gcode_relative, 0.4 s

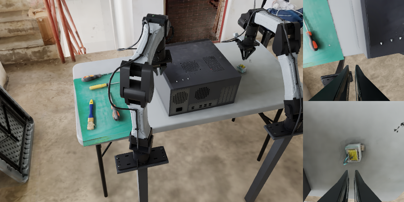R 445 -337 99, -3 0 -100, 16 -99 -1, 12. L 229 215 256, 16 -9 -98, -12 -99 7, 13. Camera -595 449 906, 70 -17 -69, -24 -97 0

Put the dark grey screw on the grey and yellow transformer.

T1 G91 G1 X0.0 Y0.3 Z-0.1 A0.0 B0.0 C0.0 S12.0
T2 G91 G1 X0.0 Y0.0 Z0.0 A0.0 B0.0 C0.0 S12.2
